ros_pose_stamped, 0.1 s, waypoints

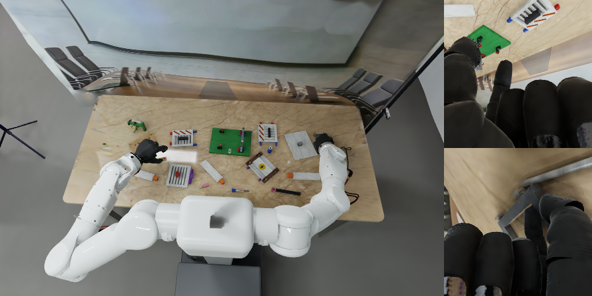R 547 -552 9, 4 -26 -96, -100 -10 -1, 8, tips 15 -136 183, 14 -154 183, -3 -130 114, 11 -124 105, 25 -126 96. L 351 269 239, 7 -44 -89, 97 -18 17, 30, tips -19 137 202, -15 166 189, -25 138 99, -4 131 97, 12 130 94. Camera -166 -34 1308, 47 3 -88, 5 -100 -1
right_pose: {position: {x: 0.5471, y: -0.5520, z: 0.0089}, orientation: {x: 0.734, y: -0.666, z: 0.103, w: 0.086}}
right_gripper: {position: 0.0084}
right_thumb: {thumb_x: 0.0148, thumb_y: -0.1355, thumb_z: 0.1826}
right_index: {index_x: 0.0144, index_y: -0.1543, index_z: 0.1827}
right_middle: {middle_x: -0.0034, middle_y: -0.1303, middle_z: 0.1141}
right_ring: {ring_x: 0.0111, ring_y: -0.1239, ring_z: 0.1052}
right_little: {little_x: 0.0249, little_y: -0.1265, little_z: 0.0964}
left_pose: {position: {x: 0.3509, y: 0.2692, z: 0.2392}, orientation: {x: 0.758, y: 0.610, z: -0.113, w: 0.201}}
left_gripper: {position: 0.0297}
left_thumb: {thumb_x: -0.0186, thumb_y: 0.1366, thumb_z: 0.2020}
left_index: {index_x: -0.0153, index_y: 0.1656, index_z: 0.1890}
left_middle: {middle_x: -0.0247, middle_y: 0.1382, middle_z: 0.0988}
left_ring: {ring_x: -0.0038, ring_y: 0.1305, ring_z: 0.0974}
left_little: {little_x: 0.0117, little_y: 0.1296, little_z: 0.0937}

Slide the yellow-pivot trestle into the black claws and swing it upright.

right_pose: {position: {x: 0.5490, y: -0.5499, z: 0.0149}, orientation: {x: 0.733, y: -0.666, z: 0.103, w: 0.086}}
right_gripper: {position: 0.0000}
right_index: {index_x: 0.0143, index_y: -0.1544, index_z: 0.1827}
left_pose: {position: {x: 0.3519, y: 0.2690, z: 0.2391}, orientation: {x: 0.758, y: 0.610, z: -0.113, w: 0.201}}
left_gripper: {position: 0.0284}
left_thumb: {thumb_x: -0.0190, thumb_y: 0.1359, thumb_z: 0.2024}
left_index: {index_x: -0.0154, index_y: 0.1658, index_z: 0.1891}
